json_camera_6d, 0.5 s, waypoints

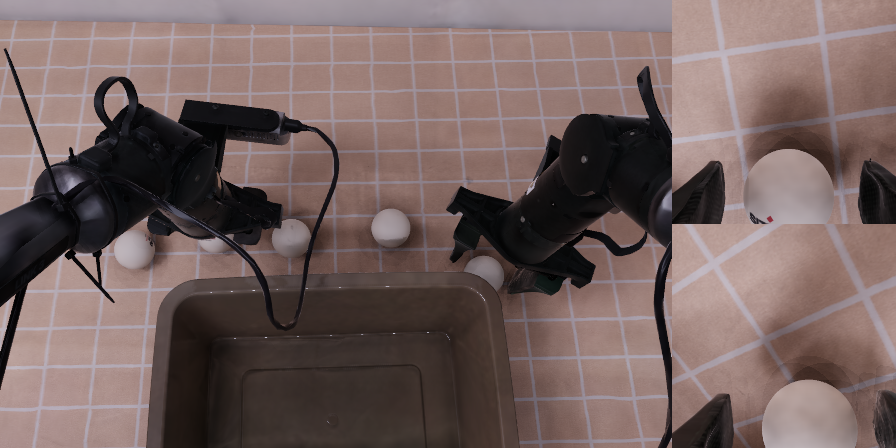R 154 41 721, -24 42 88, 86 50 0, 57. L -120 -2 734, 3 22 98, 99 11 -6, 57. Camera 709, 0 -40 -92
{"right": {"position": [0.154, 0.041, 0.721], "rotation": [0.442, -0.758, 0.480, 0.864, 0.503, -0.002], "gripper": 0.057}, "left": {"position": [-0.120, -0.002, 0.734], "rotation": [0.122, -0.970, 0.210, 0.992, 0.112, -0.058], "gripper": 0.057}}

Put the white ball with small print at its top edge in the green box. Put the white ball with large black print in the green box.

{"right": {"position": [0.152, 0.050, 0.724], "rotation": [0.440, -0.744, 0.502, 0.865, 0.502, -0.015], "gripper": 0.041}, "left": {"position": [-0.123, 0.007, 0.741], "rotation": [0.123, -0.965, 0.232, 0.992, 0.115, -0.049], "gripper": 0.040}}
